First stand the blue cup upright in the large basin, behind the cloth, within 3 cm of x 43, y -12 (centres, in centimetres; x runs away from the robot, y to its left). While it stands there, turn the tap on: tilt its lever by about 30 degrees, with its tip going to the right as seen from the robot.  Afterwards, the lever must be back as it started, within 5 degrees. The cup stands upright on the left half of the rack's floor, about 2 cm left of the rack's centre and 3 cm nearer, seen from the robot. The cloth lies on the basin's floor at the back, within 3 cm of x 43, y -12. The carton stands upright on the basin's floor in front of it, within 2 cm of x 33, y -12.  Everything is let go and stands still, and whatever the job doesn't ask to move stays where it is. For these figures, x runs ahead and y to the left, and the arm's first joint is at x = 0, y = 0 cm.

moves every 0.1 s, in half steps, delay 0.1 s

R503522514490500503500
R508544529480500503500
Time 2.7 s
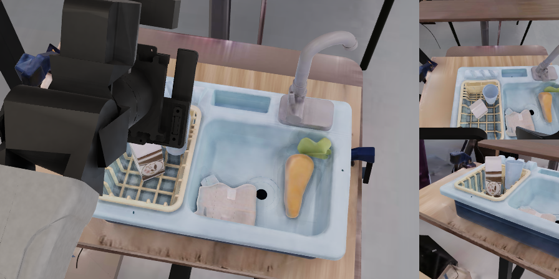C559 R481628337514568572598501480074

R511570543470500505500
R513596548459500505500
R512606539454498508500
R511600532454498508495
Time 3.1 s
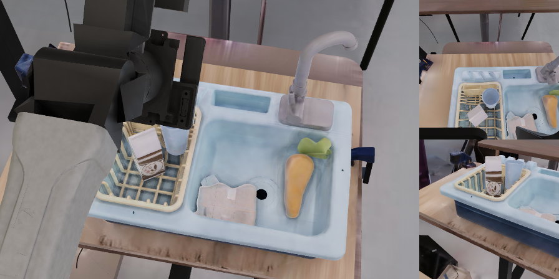C559 R483637347512577563598501480074

R510590523457498507495
R509580514460498504500
R509572506462498504500
R506558496469498503500
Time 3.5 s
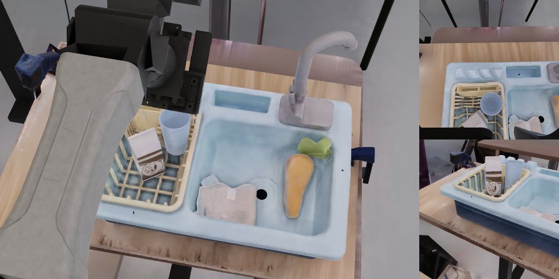C559 R485646354510585552598501480069

R506552491471498504500
R504550489471498502500
R506550491473498502500
R506550490473498502500
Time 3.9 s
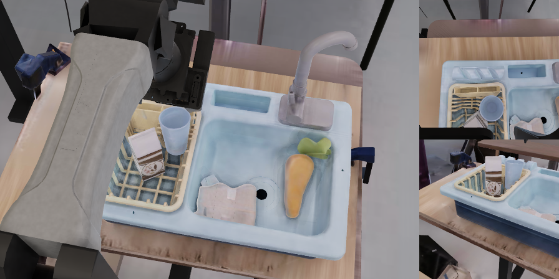C559 R485649356509588547598500480069

R505550487473498502500
R504546489474498501500
R506546490476498501500
R505544487476498501500
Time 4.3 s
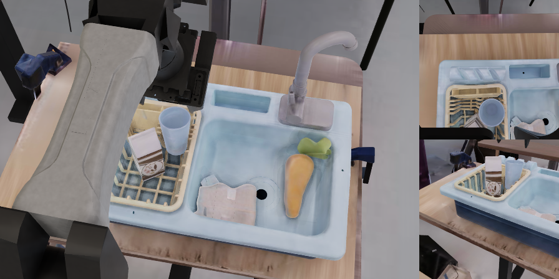C559 R485652358508590543598500480069

R505540483478498500500
R504534480480498501500
R504530480481498499500
R504530480483498500500
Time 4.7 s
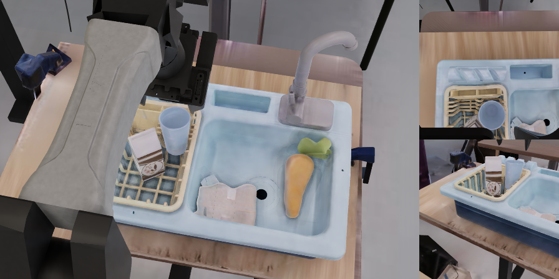C559 R485653358508591541598500480069

R505530481483498500500
R505528483485498500500
R505522487487500499500
R506512491494500500500
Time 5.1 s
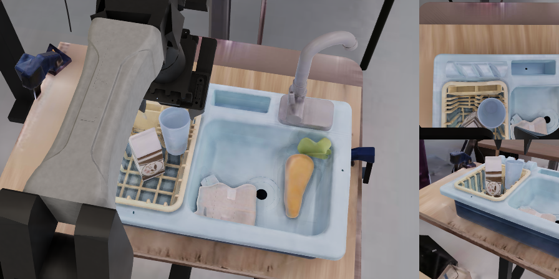C559 R485657356507593535598500482069

R504502495
R504498500
hold
hold
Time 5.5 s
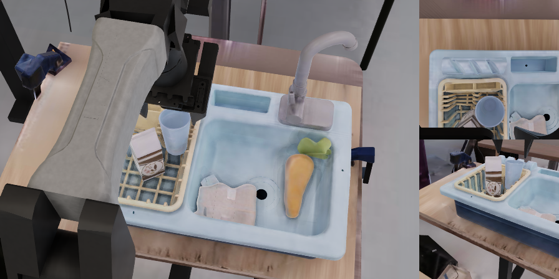C559 R486657356507594534598499482069

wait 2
R501514503
R504528506505500498500
R503528508
R506524513508500497500
R508506524514500497500
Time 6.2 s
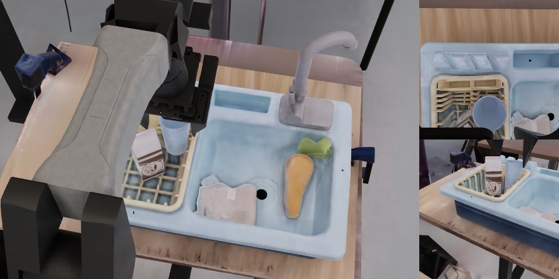C559 R486663354507595530598499481069

R508508524514500497500
R505504519512500498500
R503504519512500498500
R502506516510500497500
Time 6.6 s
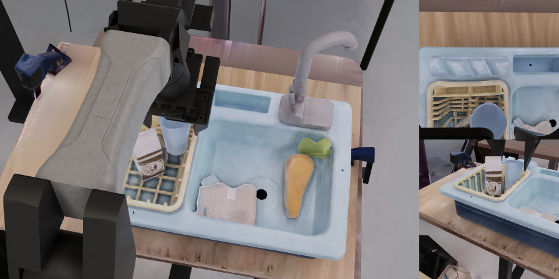C559 R487665356508594533598499481069

R502508516509500499500
R502508518507500498500
R503508519507500498500
R502508516507500498500
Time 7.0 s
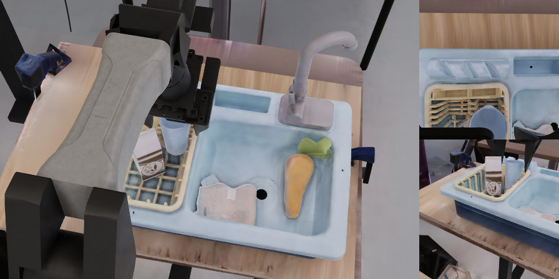C559 R487666357508594534598498481069

R501508513507500498500
R500508511
R501506509
R501502509
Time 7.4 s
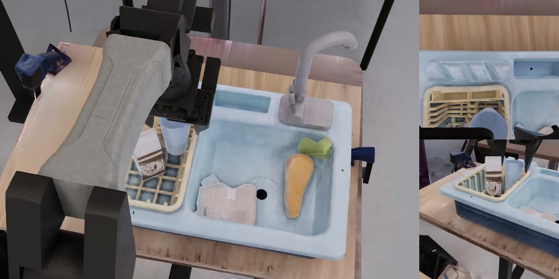C559 R487667358508594534598498481069

R501502509
R500500506
R500496506
R500494504
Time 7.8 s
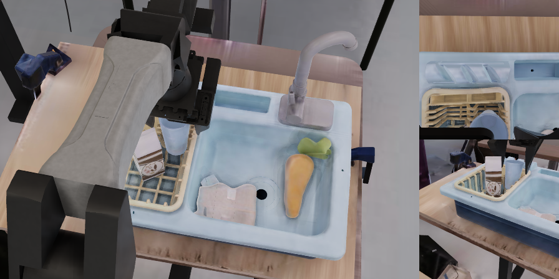C559 R487668358508593536598498481069

R499494502
R498494499
R498494499
R499496497
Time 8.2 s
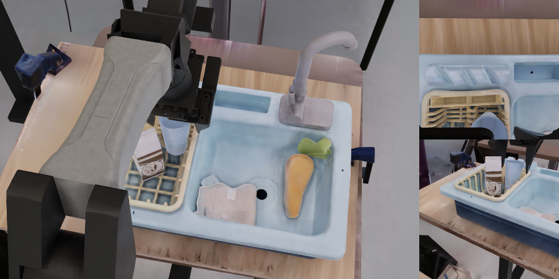C559 R487668359509593536598498481069

R499496497
R499496497
R499494497
R498496499500500500469
R498496499500500500469
R498498499500500500483
R501498498498500499494
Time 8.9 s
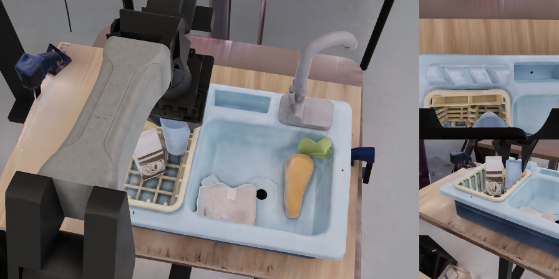C559 R487668359508593537598498481045

R501498498498500499494
R499498497498500499494
R500472500500500500504
R500444500502502501500
R504400501504504500500
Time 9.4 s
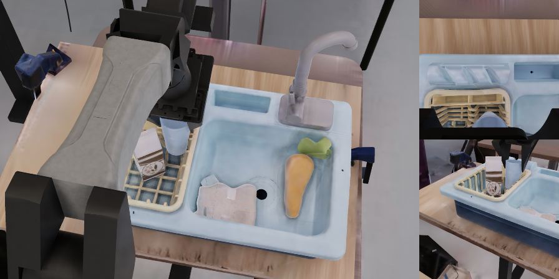C559 R487665359509593537598498481045

R503374503504506500500
R530410490504508501500
R555472474497510503500
R574534458484512507500
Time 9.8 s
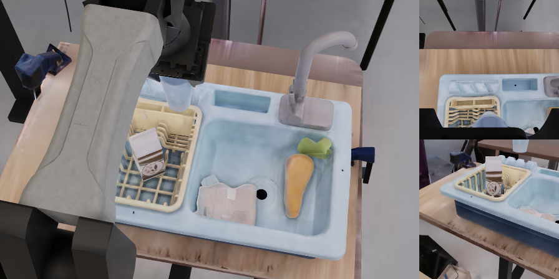C559 R491643362513586549598498478045

R581548459486510508500
R576546470495506507500
R570542480504502506500
R546522499511498504500
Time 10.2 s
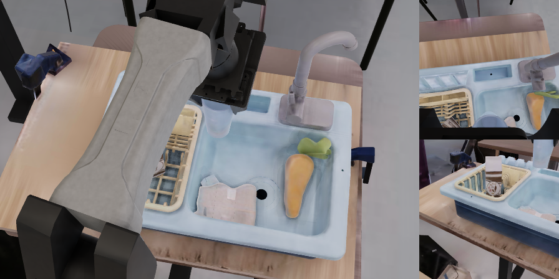C559 R506651353516590539595496469045

R534526511516496502500
R524534520519494501500
R521548517516496502500
R522548521516496502500
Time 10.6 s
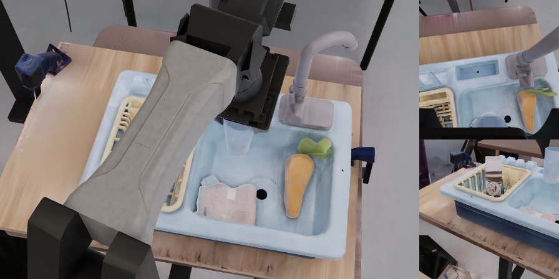C559 R511658351517589541594497467045

R521530523517498500500
R511520526517496500500
R504512527517496500500
R501512524514494501500
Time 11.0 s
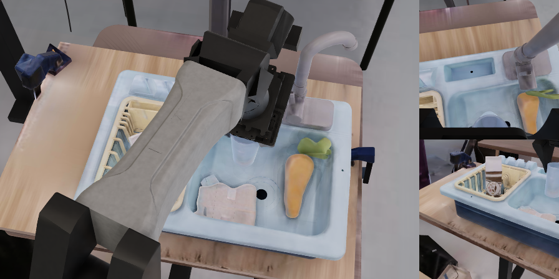C559 R514663351518588543594497466045

R499516519512496503500
R497518518509496504500
R498518516509496504500
R498516516509496504500
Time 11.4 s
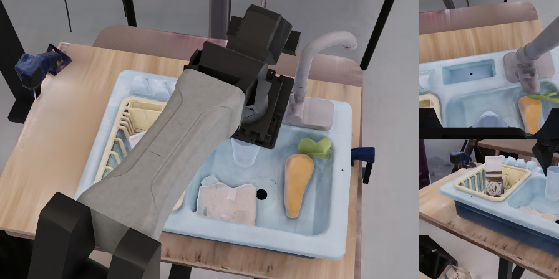C559 R514666352519588545594497466045

R499514514509496504500
R497508514509496504500
R497502514509496504500
R497498514509496504500
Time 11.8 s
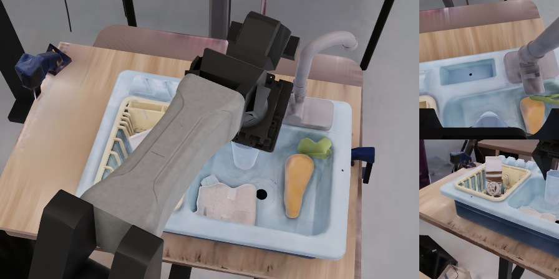C559 R514668352519587545594497466045

R496498511509496504500
R496500511507496505500
R496502509505496504500
R500502506
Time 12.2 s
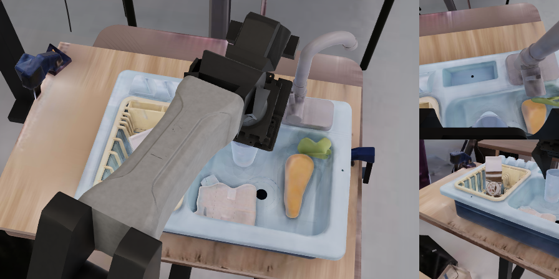C559 R514668353517586548594499467045

R500502504
hold
R500504500
R501504498
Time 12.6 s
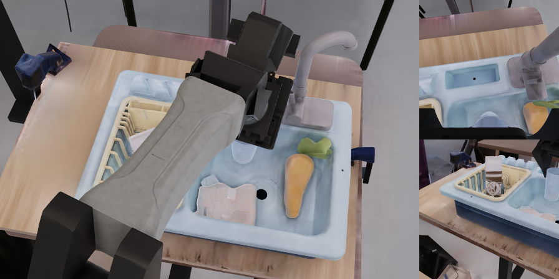C559 R514668354517586549595500468045

R501504498
R501504498
R501504498
R501504498
R501504498
R501504498
R498514499
R498522499
R498528499499502497500
R499520502
R500514504
